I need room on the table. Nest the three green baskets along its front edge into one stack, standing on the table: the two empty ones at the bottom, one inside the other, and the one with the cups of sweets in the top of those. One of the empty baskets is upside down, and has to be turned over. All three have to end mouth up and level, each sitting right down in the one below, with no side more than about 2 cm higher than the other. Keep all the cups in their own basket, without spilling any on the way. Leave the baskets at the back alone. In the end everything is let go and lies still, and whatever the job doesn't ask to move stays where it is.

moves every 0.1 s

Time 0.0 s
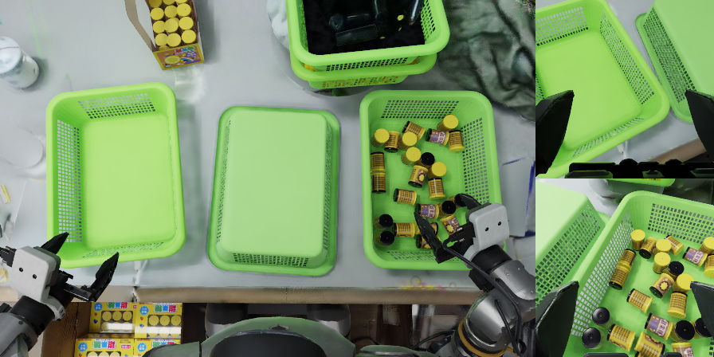C578 R570670278467555576594509534082e572671211 L431657257531556577594496465082e424651195

R492508508501497495500 L501503498496504502500
R483516516501494490500 L503507495493508503500
R475520522504492485500 L503509494491512505500
R472520523505491483500 L503509494492514506500
R476515519505493486500 L502507496493512506500
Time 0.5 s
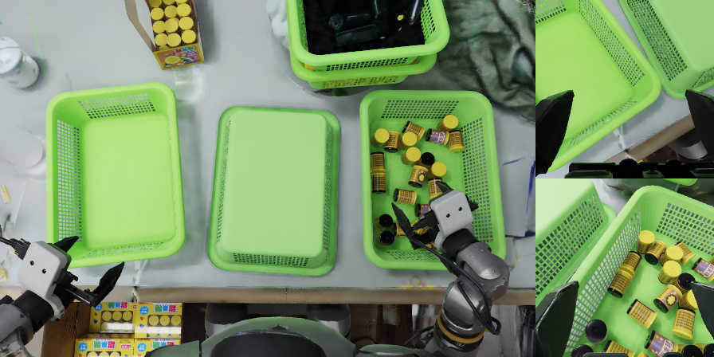C578 R563677284468558575591497541082e569675213 L432660255538565566589495454082e424646193

R475512515509493486500 L503509496493513506500
R472511513513493485500 L504512496493516507500
R470508508517494483500 L504516495493519508500e501484500
R471504504519495483500 L505518495494520508500e500485501
R474499495520496484500 L506518496496522506500
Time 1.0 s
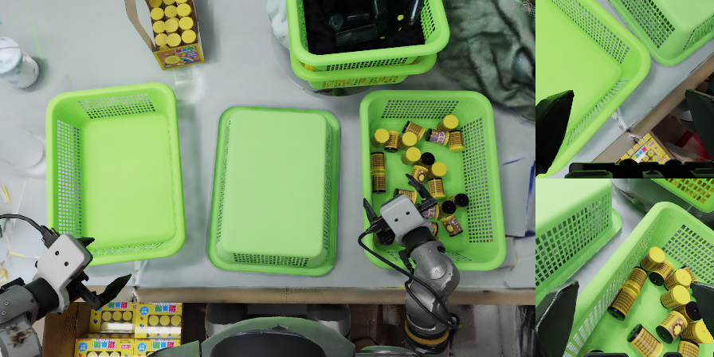C578 R550684287475551582584468545082e561679206 L434667253546577545573495432082e424640193

R476495490521496485500 L507518498499523505500
R480493483521498487500 L507520497500523504500
R482491479520498489500 L508521495501523503500
R486491475518498492500 L509520494502523501500e499496503
R488491474516497493500 L510519493503523499500e499495504
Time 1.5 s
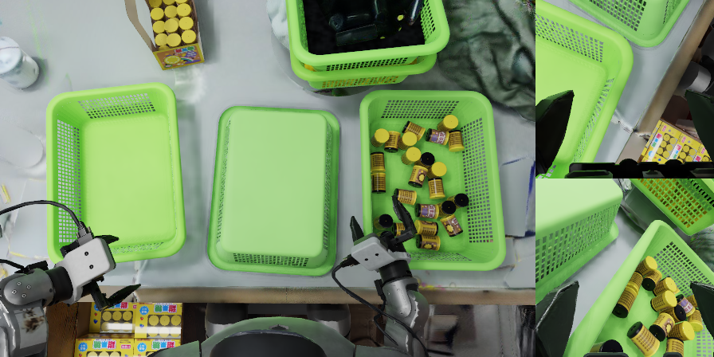C578 R545685277483534592576444535082e552675186 L438675251556578526546497411082e423639195

R491494472513497496500 L511517493505523496500
R493496471512496498500 L513516493507522494500
R495498470511495501500 L514517490506521492500
R496500469510495502500 L515518487505520489500
R497502468508494505500 L517517486505517486500e497500510
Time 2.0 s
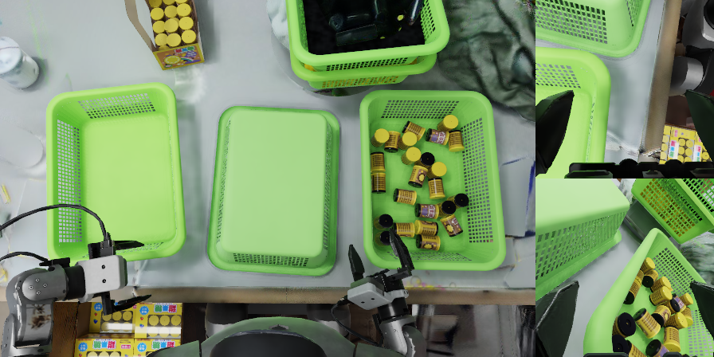C578 R543686263478522595572438531082e549663174 L444683248571569513517501401082e422641197

R497503468507493507500 L518517486504515483500e496499512
R496505468506491510500 L518513488503509480500
R496507468505491512500 L516510492503504479500
R494510468502489515500 L516511491501500479500
R492512470500486517500 L517512491500498479500
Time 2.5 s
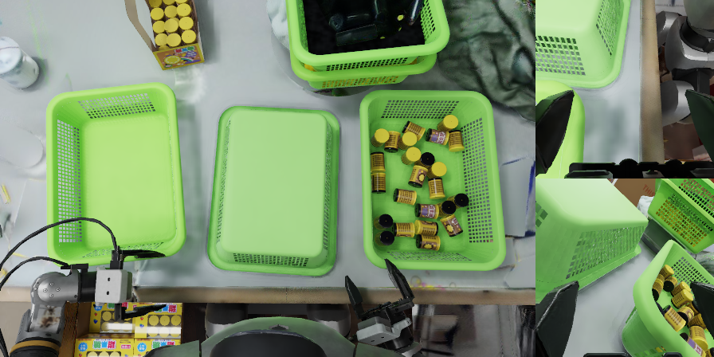C578 R541691249461512591575446539082e554660174 L451690245588547507507503400082e421645201

R489513474497485518500 L518515490499494479500e501522501
R489513476495486518500 L519518490498491479500e504526496
R487513480491488517500 L521521492499486483500
R486514483488488516500 L522523495500482486500
R485514487485489514500 L521524495500481493500
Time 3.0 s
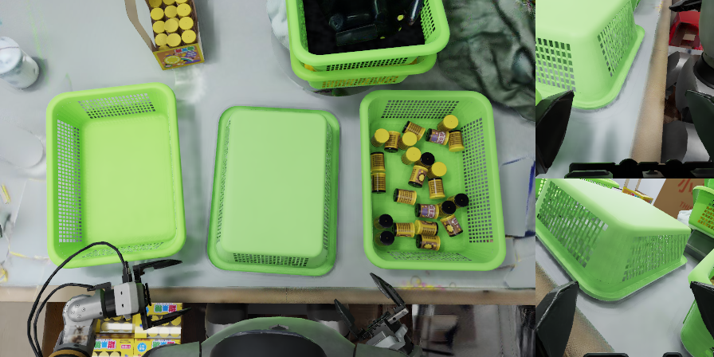C578 R536697241439510578573468561082e563662181 L459700242594522527528498404082e425657197

R485514489484490512500 L519523498501482497500
R489510492488495509500 L514515498501489500500
R489509495488497506500 L513512499501491501500
R489509496487497505500 L512511499501490502500
R489507498488496505500 L513511499501490502500
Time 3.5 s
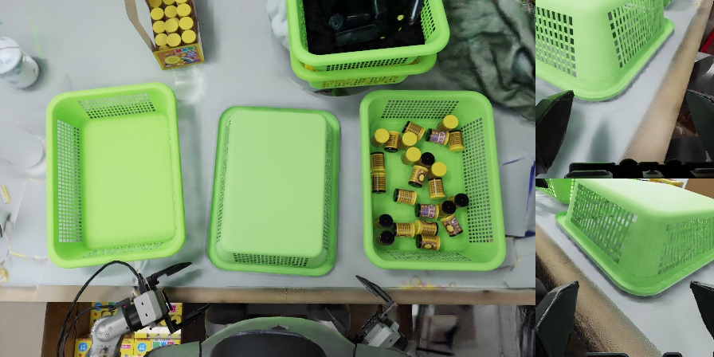C578 R532701239430517569568487572082e568661186 L464707242585522547549500413082e430662190

R491506498490497505500 L511508499500492502500
R491505498491498503500 L508504498500497501500
R492505499491499502500 L506500498
R491504499491499502500 L504498498
R492504498491499502500 L504498499
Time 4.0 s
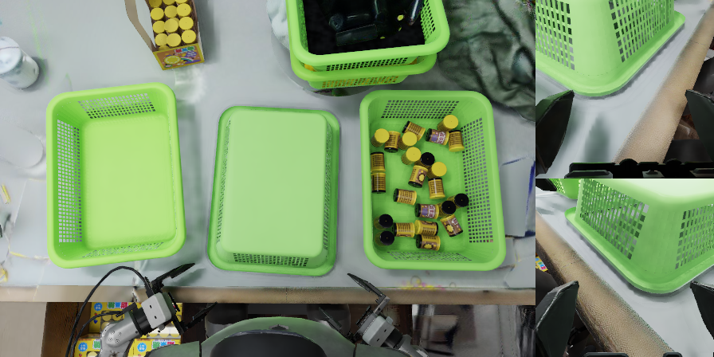C578 R529704240427524564566498575082e571659188 L465709242582524552553501415082e432663188

R492504498491499502500 L504498498
R492504498491499502500 L504498498
R494503498494499502500 L504498499
R496501499497500502500 L502499499
R498500499
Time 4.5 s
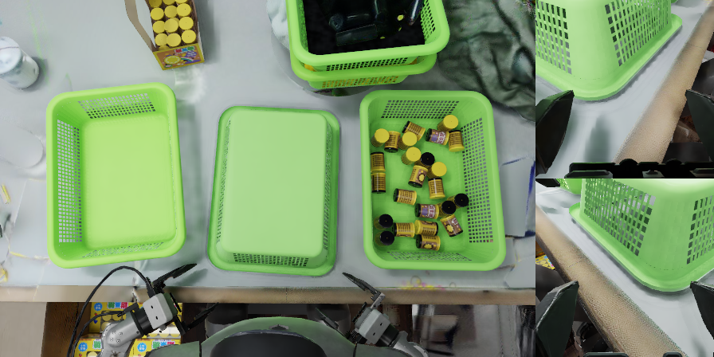C578 R527705240426528561565504576082e572658188 L466709242583523551552500415082e432663188

R498500498
R498500498
R498499498
R498500498
R499500499
hold
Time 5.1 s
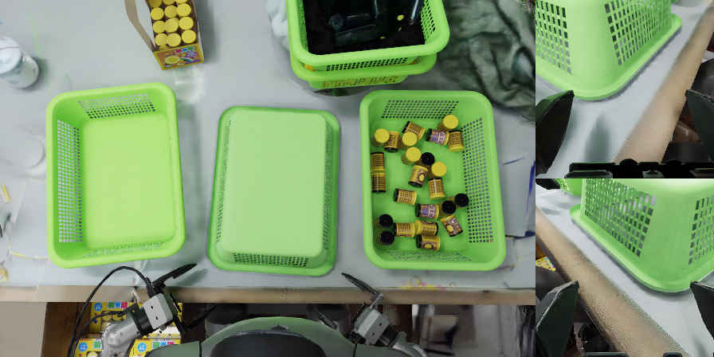C578 R527705240426527561565505576082e571659188 L466709241583523551553500415082e432664188

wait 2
R495502510500502500500 L506502511500497500500
R491505521500505500500 L512505521500494500500
R487507530500506500500 L517507530500493500500
R487509533500506500500 L518509532499493500500
R488509528500504499500 L517510527499496500500
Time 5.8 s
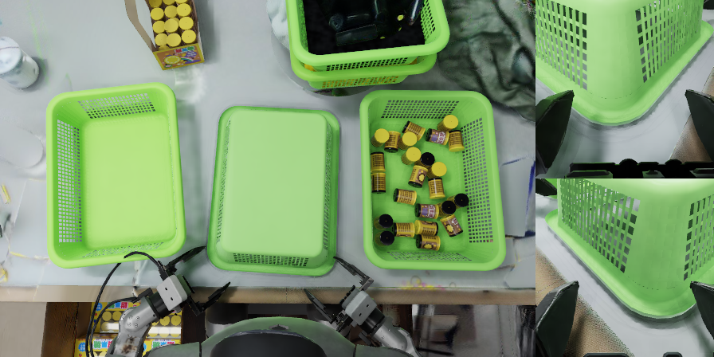C578 R522708250430527566570506571082e569664190 L472711252578522558560500420082e434669190

R490509523 L515510520
R487506513 L516506510
R483502507 L517504503
R487500502 L513500500
R491499500 L509498499
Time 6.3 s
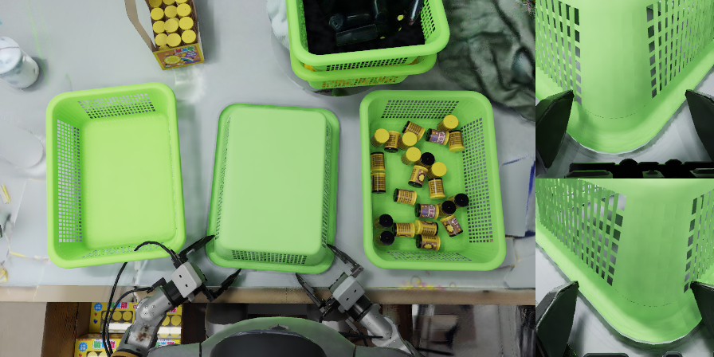C578 R520710255434528570574505567082e567669191 L476714257575524562564501423082e436673192

R492496498504496500500 L508495497504504500500
R492493498508496500500 L508492497507504499500
R492488499513495499500 L508488497513504499500
R492484500517495498500 L509483498517504499500
R491479501519495499500 L509480499519504500500
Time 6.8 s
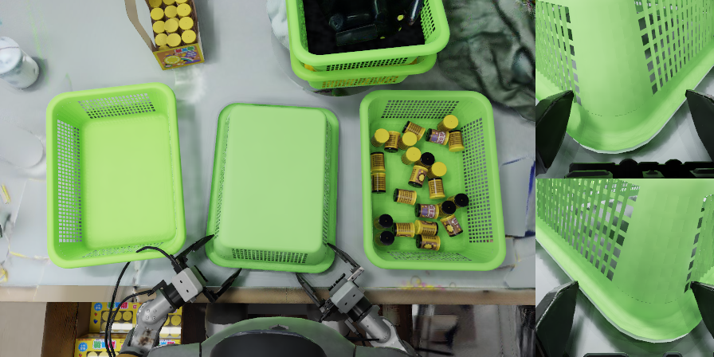C578 R520708256435522573574495567082e565670191 L476711257574517565564511424082e437674191

R491477500519494499500 L509478499518504500500
R490469501521493499500 L510470500521504500500
R490475500516494499500 L510476498515504499500
R490483499510495500500 L509484497509505499500
R490490497505495501500 L509491496504505499500
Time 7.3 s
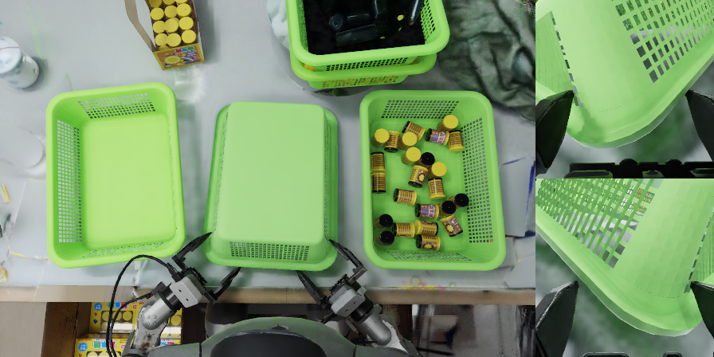C578 R519701257435511575573481566082e564670190 L476705258573506568565525428082e439675190

R491492497503495501500 L509493496503505499500e504503499
R490493497503495501500 L509493496503505499500
R491493497503495501500 L509494496503506500500
R491494497503495501500 L510495496502506500500
R491495496503495501500 L510495496502506500500
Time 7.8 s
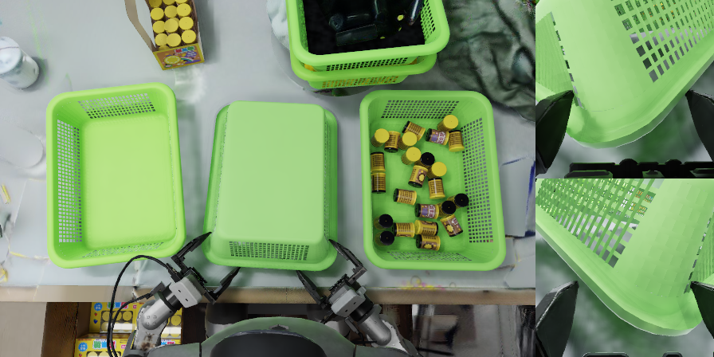C578 R519701257435510575573481566082e564670190 L476704259573505568566525429082e440675190

R491495496503495501500 L510495496502506500500
R491495496503495501500 L510496495502506500500
R491495497502494501500 L509496495502506500500
R491494497502494501500 L509496495502506500500
R490488500506494500500 L510489499506505500500
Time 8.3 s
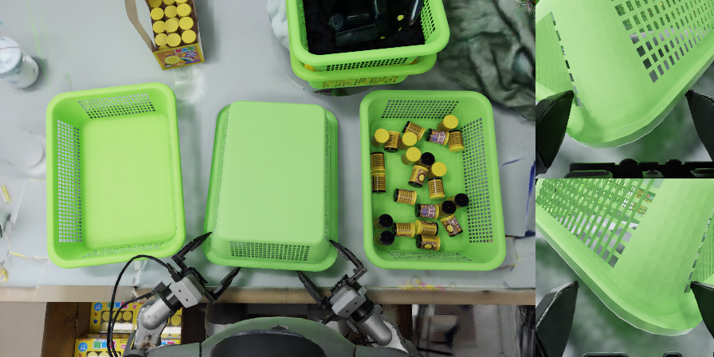C578 R519701257434510575573481566082e565670190 L476704259573505568565525428082e440675190

R490481504511495500500 L510482502510505500500
R490462510518494500500 L511462507517503499500
R490445514523493501500 L512446510522503498500
R489433516523493501492 L513434513523502497492
R489431517520494502492 L513432513520501498492
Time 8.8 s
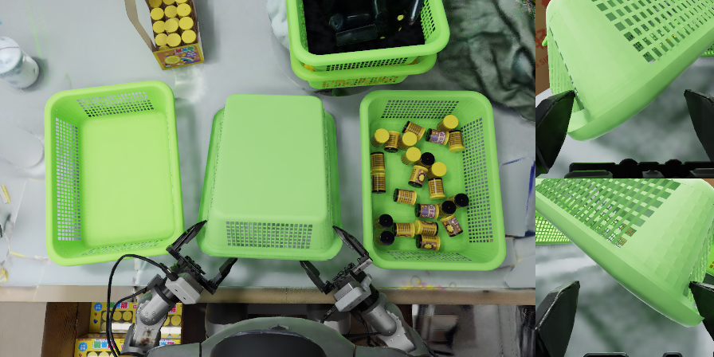C578 R520683263435493575573467560079e566670192 L476687265569488571569539439079e440675191

R490431521515496504486 L512433517515501497486
R490433524512496505489 L511433520511501495489
R489438527508497506483 L512438525507501493483
R489442529506498506487 L512442527505500492487e492511533
R490448531503500507479 L511449530502499492480e493512542
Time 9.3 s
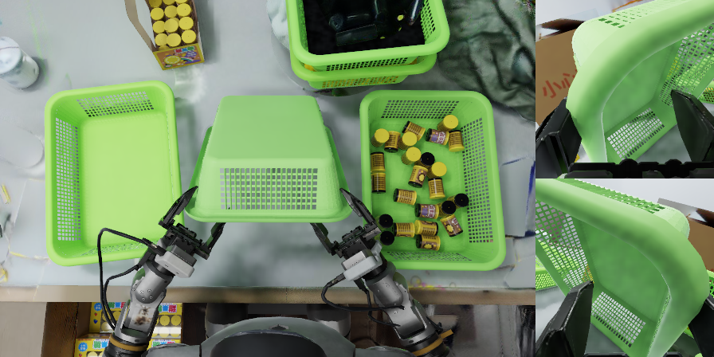C578 R521658279442478578580468550057e569671201 L475661280558472577580538453057e436677200

R491451533501502508484 L511454531499499491484
R492456535499504511477 L511459533497497490477
R493459537498506513483 L511463535495495488483
R495467534497507513475 L509473532494495487476
R496474529497506512482 L509482527494496487482
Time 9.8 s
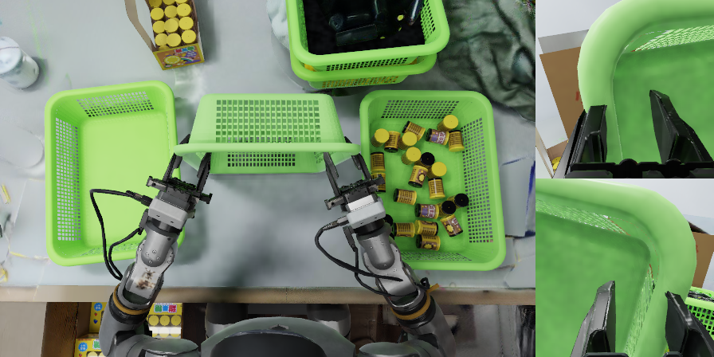C578 R524643298463472589593487534025e565678220 L472644298536465586593519469024e437680222

R494483516499502508489 L510493516495500492489
R496485513500502508486 L509494513497500493486
R499486512501503508487 L506493512498499493487
R499484512502502508493 L505490511500500492494
R499487510503501506492 L506492508501501494493
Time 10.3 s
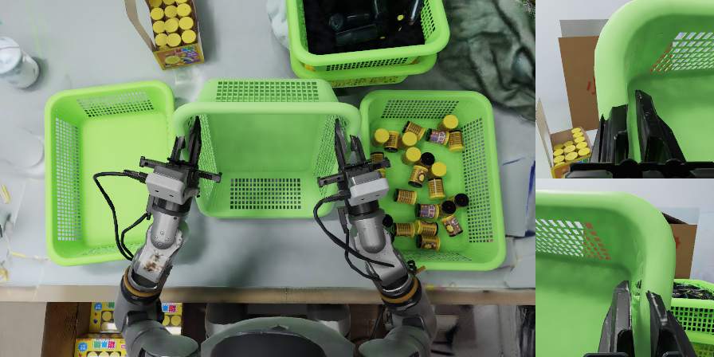C578 R527640305476471593597501526008e559680228 L471644305523467591597505477006e441682231

R501489509503502505493 L505492506501500495494
R501488507503502504494 L504490505502500496495
R501487506503502503495 L503490505502500497500
R501488505503502503500 L502492505502500497500
R502489505503502503496 L502492504502499498497
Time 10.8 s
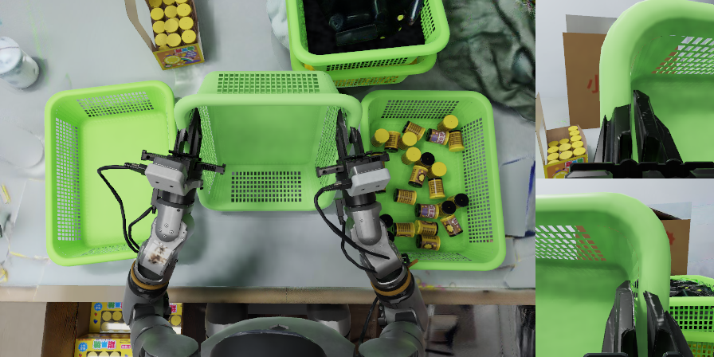C578 R528641308481471594597507522005e557681230 L471644308519467592598498479004e444683233

R503486504504502502496 L500489503503500499497
R504483503505501501496 L499486502503500500498
R503484501504501500496e504495508 L499487501
R503486501504501500496e504495506 L499489500
R502488500504501500497 L499491500
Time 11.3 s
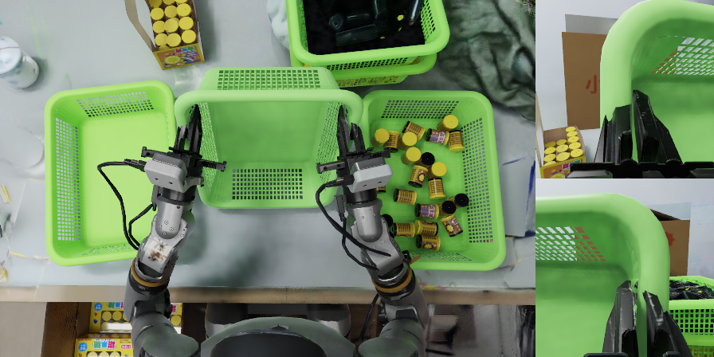C578 R528640309481471594597508522005e557680231 L471643308519466592598497479003e445682234

R502488500504501500497 L499491500503499501498
R502488500504501500497 L499491500503499501498
R502488500504501500497 L499491499503499501498
R502490500503501500497 L499493499
R502493500 L500495499
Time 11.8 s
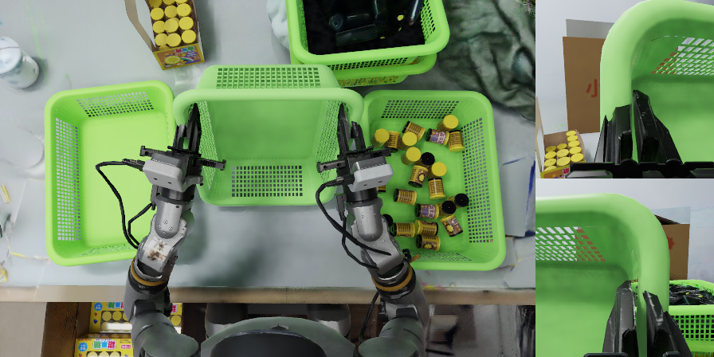C578 R528638309481469593597508523005e557680232 L471641308519464592598497479003e445682235

R502495500 L500497500
R502497500
R502499500
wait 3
R502501503496501502497 L498503502495500498498
R504503505491502504497 L496505504490499496498
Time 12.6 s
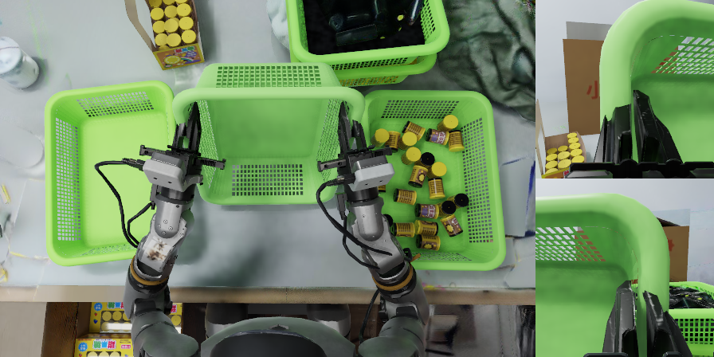C578 R528637309481469593597508522005e557679233 L471641308519464592598498479003e445682236

R503505509485502504497 L497506509484500495498
R503505512481501503497 L498505512481500496498
R503510514478501502497 L498510513478500498498
R503517514476501501497 L498517513476500498498
R503526513476501501497 L498525512476499499498
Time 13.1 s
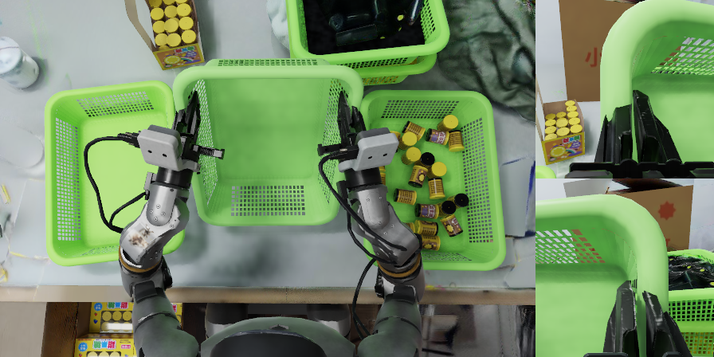C578 R528639314482496598597516519004e554674244 L471643313518492598598490481003e446675246

R504531513476502501497 L499530512476500499498
R504539509476503501497 L500539510476500499498
R505544506477503500497 L501544508477501499498
R505533503484503500497 L501532505484501499498
R505532501487503500497 L501531503487501499498
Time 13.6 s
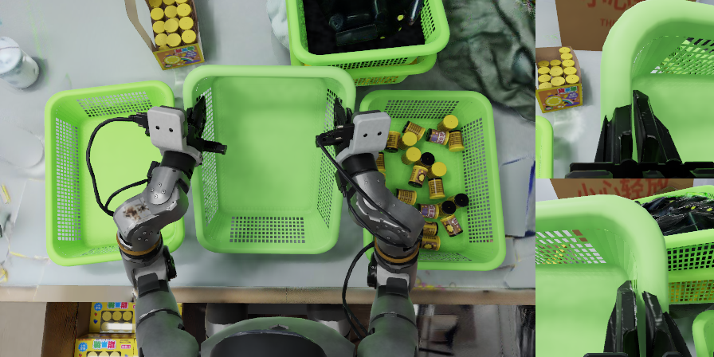C578 R528653317482524595597522512004e550673247 L471657316520521596597485483003e448673250

R506537500486505500498 L502536502486501499498
R507541499485505500498 L503540502485501499498
R507543499485505500498 L503541502485501499498
R507545498485505500498 L503542502485500500498
R506544498485506499498 L502541502486500500498
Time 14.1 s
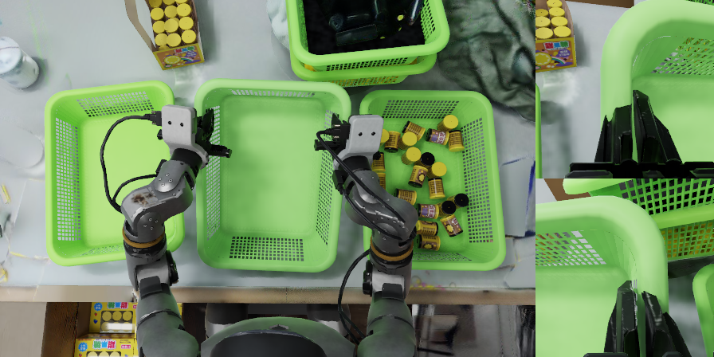C578 R529671317485543589597525504004e549676244 L473674316522541588597482484003e449675248

R506543498486506499498 L502541503486500500498
R506545498486506499498 L501542503486500500498
R505549497485505500498 L502544502486499501498
R505548497485505499498 L501542501487499501498
R506546497486505499498 L502540501489499501498
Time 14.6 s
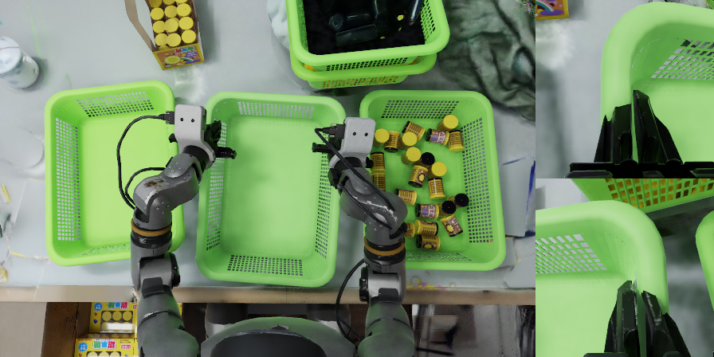C578 R530686316488558581596527495003e548678242 L473690316523557579597479487003e449676248

R505539497489505499498 L501534501491499501498
R505534497491504498498 L501528501493499501498
R504525498493503498498 L501519501495499501498
R504519498495503498498 L501514501497499501498
R504512498497502498498 L500507501
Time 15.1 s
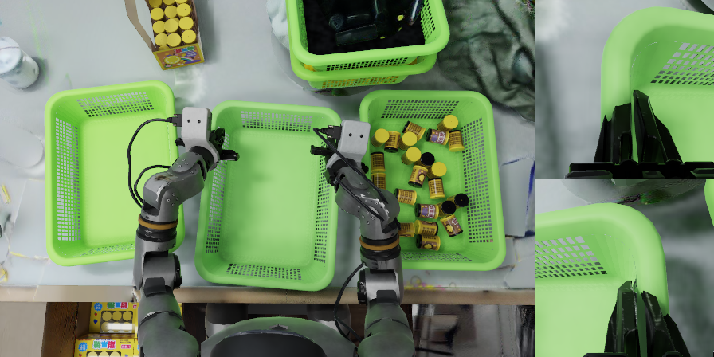C578 R531699315489567573596527489003e547679241 L474701316522565572597479490003e450676248

R504507499498502498498 L500502501
R504506499499502498519 L500501501500499500518
R504506499499502498519 L500501501500499500518
R501503498499500499533 L500498501500499499533
R492501497499497501522 L505495501501501498522
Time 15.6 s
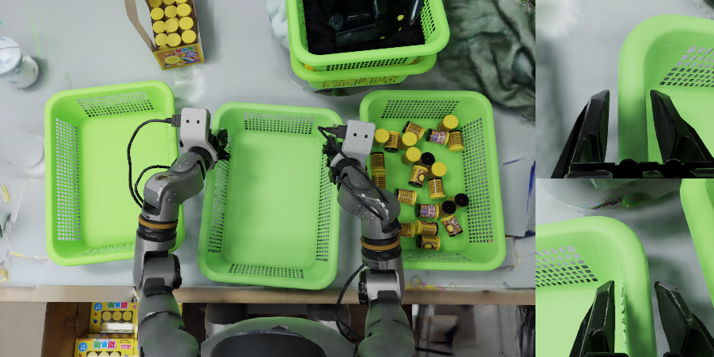C578 R535700316496568573596523484034e548679241 L472702316518567572598482492034e450676248

R495486493499497501512e493500503 L503479497501502498511
R500469491500497501500e492497508 L501464493502503498500
R513465490502495501500 L500456488505507499500
R524471490504493499500 L499459485506510501500
R525479490504492499500 L499464484507512502500
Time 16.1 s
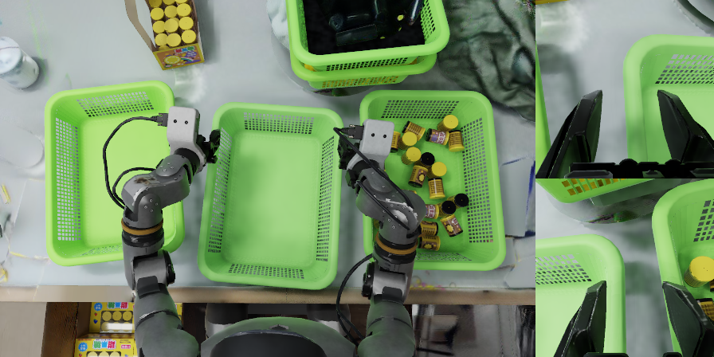C578 R542689313495566575597521488041e551677242 L468690312520565574598486485040e446673248

R525488489501491499500 L498471483507513504500e474487492
R527496489499490499500e542485486 L495475482508514505500e468484486
R525500490498491499500e542483483 L499482483507513504500
R523501488496492499500 L500481485505510504500
R520499486495492500500 L491476488504506506500
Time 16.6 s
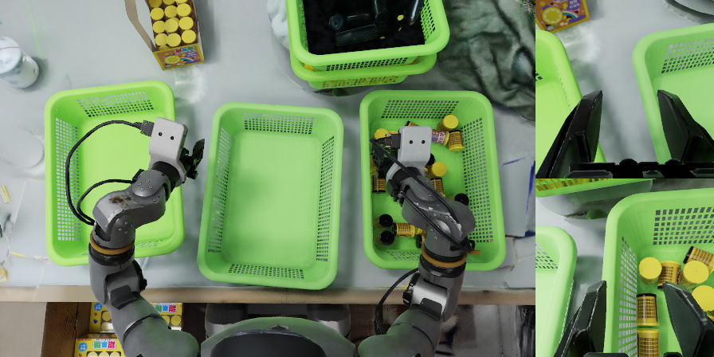C578 R555686309491567573599516497041e565671237 L462682306523560577596499472040e436668244

R530497484494494499500 L484473488503504508500e478473492
R520498488496496500500e523479486 L490480492502503505500e481476492
R523499489497499500500e521480484 L498487500499500504500
R525499487497499501500 L504490508497498503500
R533498485496500500500 L496490512495494506500
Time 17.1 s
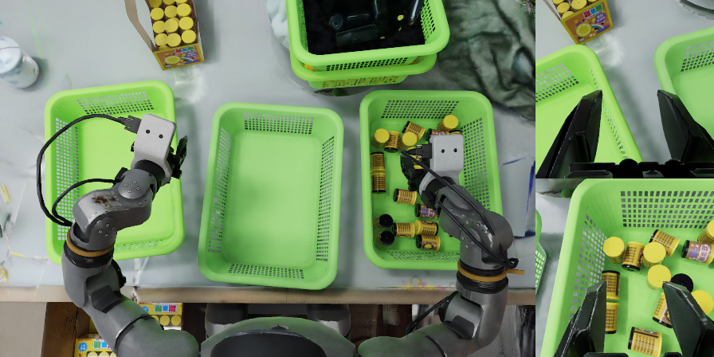C578 R567685303490573568599512502041e576662230 L456672305515560578595514472040e431658244

R525497490 L497497507494495503500e500479509
R528497491500503500500 L500502512494494502500e503482510
R533498490500504501500 L503505518495493502500
R542497488500506499500 L505504525495491503500
R530496493501504500500 L501504518496492502500
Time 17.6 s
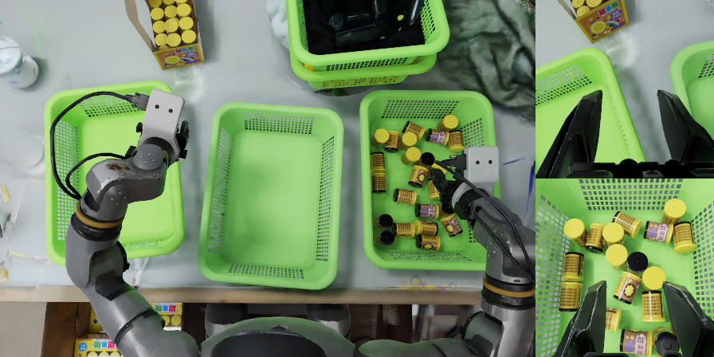C578 R581686297494576565600510498041e580655223 L455671312502567575596521479040e435651251

R530497492502504500500 L497508519498490502500
R535498491502504499500 L497513523501489502500
R543499488502505498500 L500512530503487502500
R532497493503504499500 L499506523503490501500
R531499491503502499500 L495510518505491499500
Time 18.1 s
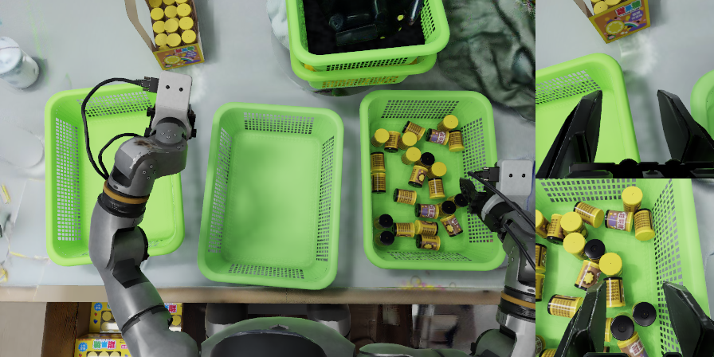C578 R594687292498576565599508493041e582651218 L455677321486567573596526494040e442652257

R532501489502501498500 L493514515508492498500
R536503486501501497500 L496515515509492498500
R531502489 L498511514509494498500
R520501492 L496509510509496497500
R511500495 L494509505509498497500
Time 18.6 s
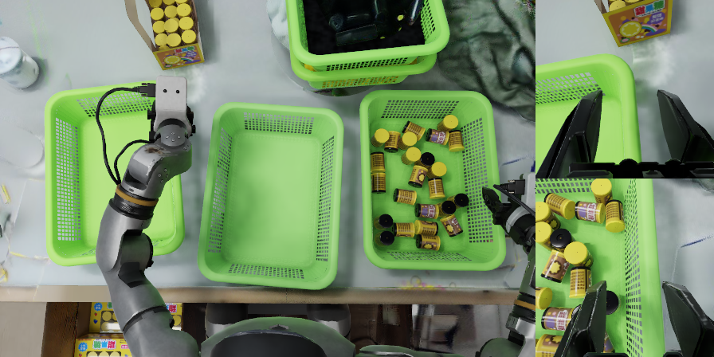C578 R605689288500574567600507493041e582650216 L450686325478560577596526507040e442658255

R506499497 L496506503508500497500
R505498498 L499501504508501497500
R505498498 L500500503507501497500
R504498498 L500501503506500497500
R503498499 L500500503505500497500
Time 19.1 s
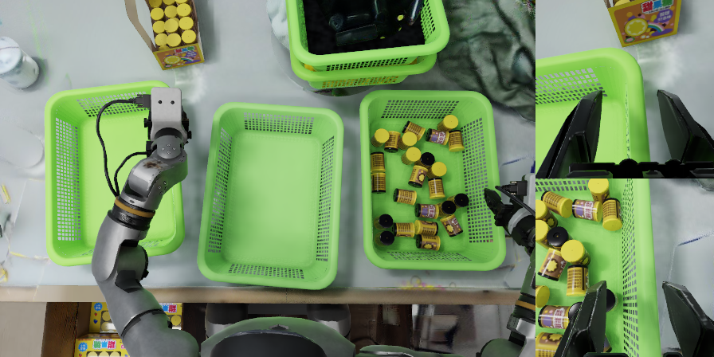C578 R606689287500575567600506493041e583649216 L448689325478554581597524509040e439662252

R502498500 L499500503505500497500
R501498500 L499500502505500497500
L500499502504500498500
L502497503503500498500
L502495503503500498500
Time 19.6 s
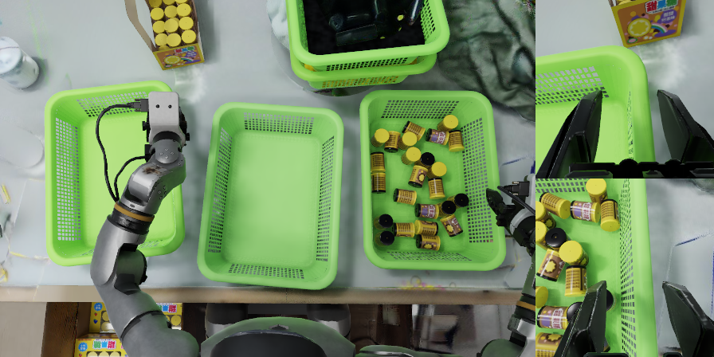C578 R607688287501574567600506492041e583649215 L447691325479552583597523511040e439663250

L502496503502501498500
L503496502
L503496503
L502497502
L502497502
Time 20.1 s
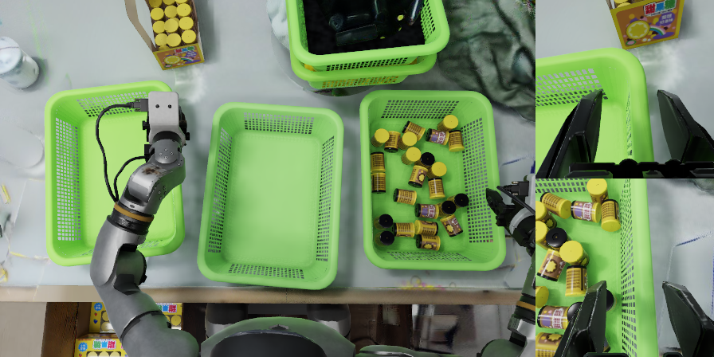C578 R607688287501574567600506493041e583649215 L447691325480551583597522510040e438663250

L501498501
hold
hold
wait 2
L498510503
L494521506
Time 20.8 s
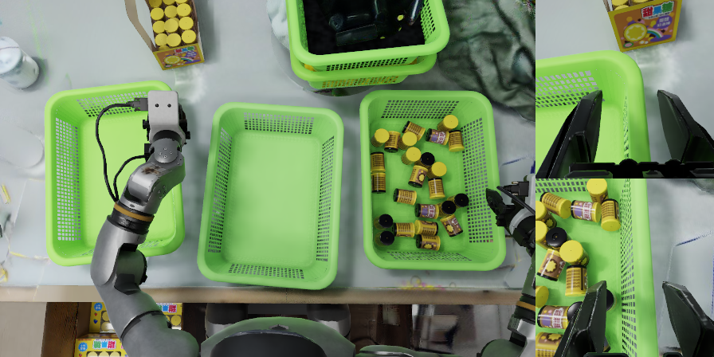C578 R607688287501574567600506493041e583649215 L447691326481551584597520510040e439663250

L490526507
L490526505
L493518502499499502481
L495511500499499502481
L498507498499499501469
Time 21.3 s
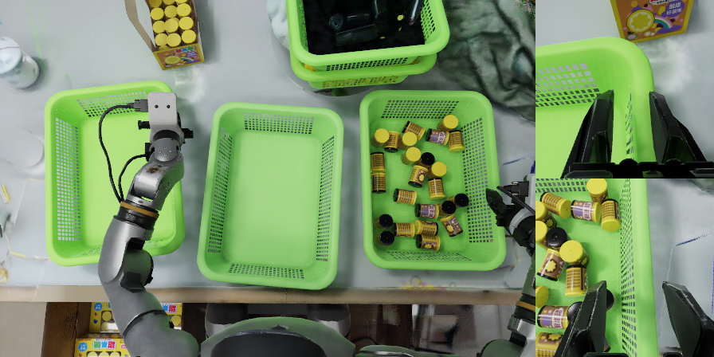C578 R607688287501574567600506493041e583649215 L445698328480551584597520511016e441665250

L499505498499500501478
L499503498499500501491
L499502498
L499493496
L499485495
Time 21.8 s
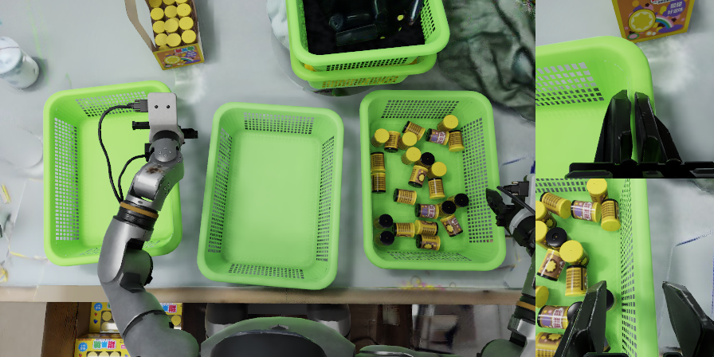C578 R607688287501574567600506493041e583649215 L444697328480551584597521511003e440665250

L500473486
L501465478
L501464478
L504470483
L502483491e498499499
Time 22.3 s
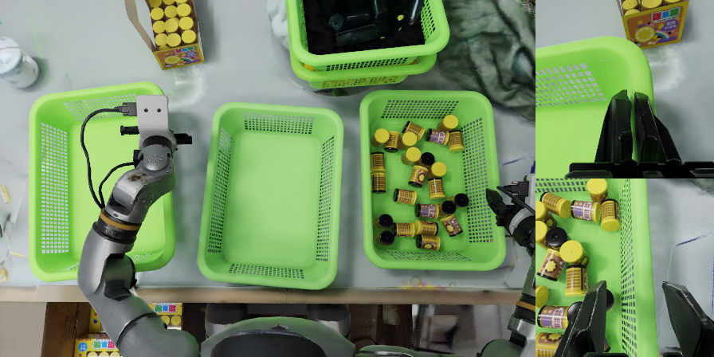C578 R607688287501574567600506493041e583649215 L445685321480551584597521511003e435661247

L500492496e501502500
L497497499
L495500498500499503498
L496501498
L496500499
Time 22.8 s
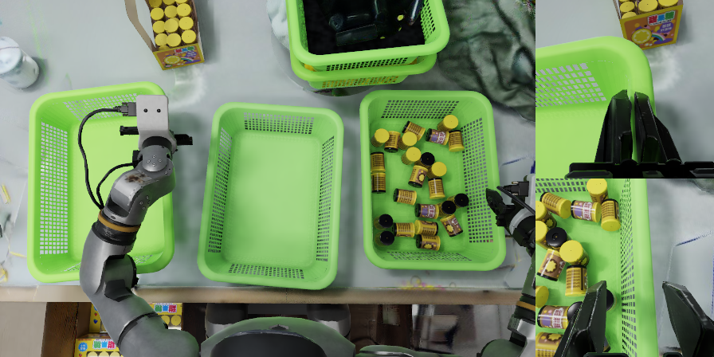C578 R607688287501574567600506493041e583649215 L446683320481551584597520510003e435662247

L496500500
L497500500
L498500500
hold
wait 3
L507490509502501499498
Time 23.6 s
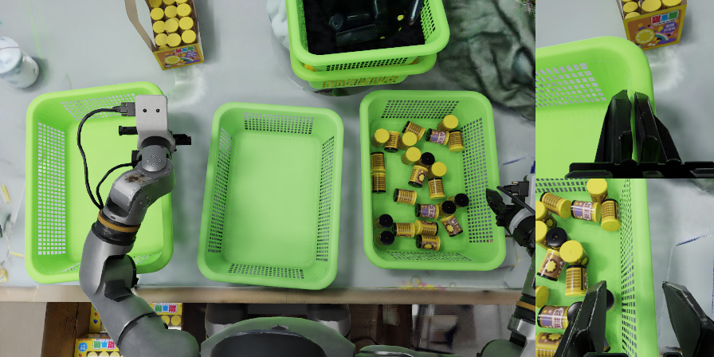C578 R607688287501574567600506493041e583649215 L445682321480551584597521510003e436661248

L515480518503501497498
L528473527504502495498
L537474530502502495498
L538482524500500497498
L535489518498498498498
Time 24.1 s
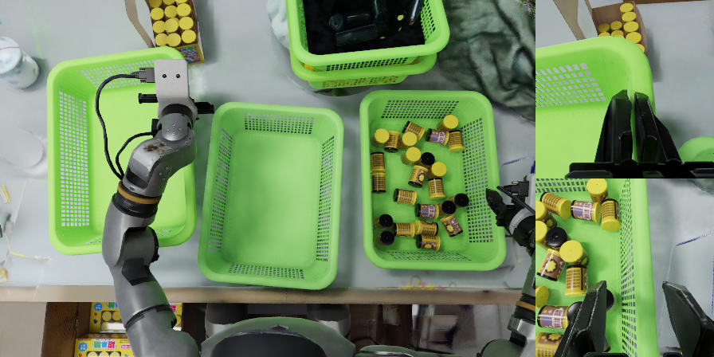C578 R607688287501574567600506493041e583649215 L457671331485547587599514509003e445656258

L532493513498498499498
L535494509497497500498
L538495506498496501498
L539496504497496502498
L537496499498496503498
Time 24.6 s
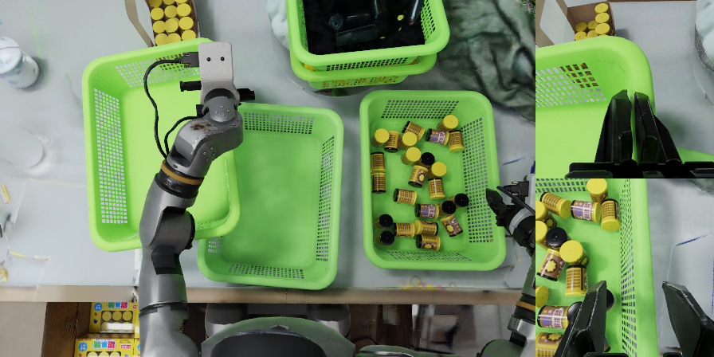C578 R607688287501574567600506493041e583649215 L474669335482551584598514513003e460652264

L537497495498495503498
L538497492498496503498
L539496489499497503498
L537496486499498504498
L538497485499500504498
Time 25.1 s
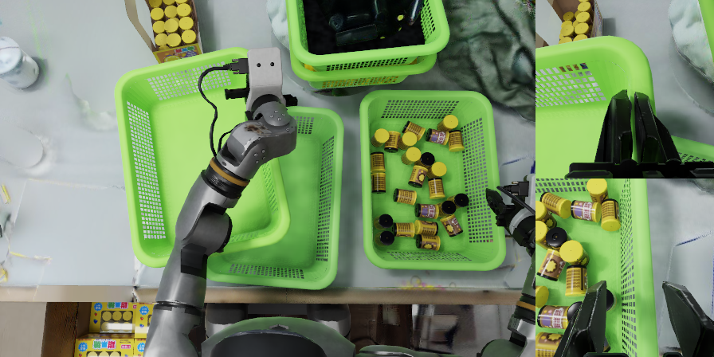C578 R607688287501574567600506493041e583649215 L490669331475554580597518518003e474649265

L538496484500502503498
L539497483501504503498
L539497483501505503498e526502492
L541497482502507503498e526502490
L539497482502507504498
